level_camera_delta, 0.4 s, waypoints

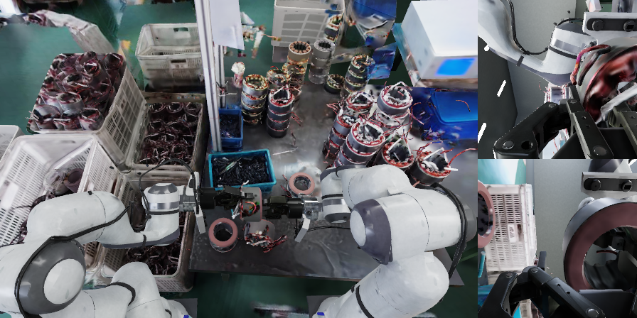R 54 937 433, -100 -1 -1, 1 -100 0, 81. L 30 855 432, 100 2 1, -2 100 -1, 26. Camera 1163, -1 82 57, 100 1 0

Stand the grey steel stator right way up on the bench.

R555511499499500493499 L500491494500500508474
